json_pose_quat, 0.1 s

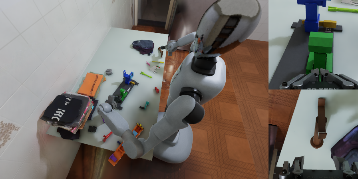R 285 -737 110, 39 -69 -62, 87 49 1, 56. L 474 18 48, 0 -82 -57, -100 -1 1, 4. Camera 134 540 1041, 21 -53 -82, -93 -38 0
{"right": {"position": [0.285, -0.737, 0.110], "rotation": [0.380, 0.458, 0.773, -0.219], "gripper": 0.056}, "left": {"position": [0.474, 0.018, 0.048], "rotation": [0.328, 0.633, -0.621, 0.325], "gripper": 0.004}}

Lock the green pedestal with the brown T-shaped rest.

{"right": {"position": [0.278, -0.715, 0.082], "rotation": [0.371, 0.467, 0.770, -0.225], "gripper": 0.047}, "left": {"position": [0.477, 0.048, 0.070], "rotation": [0.318, 0.636, -0.620, 0.332]}}
